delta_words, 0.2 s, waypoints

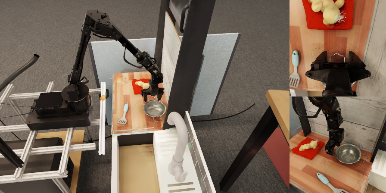R 35 599 596, -3 100 0, 99 3 16, 50. Camera 628, 0 70 71, 100 -1 0

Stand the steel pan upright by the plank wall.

R down 2 away 1 tipaway 0 open 1
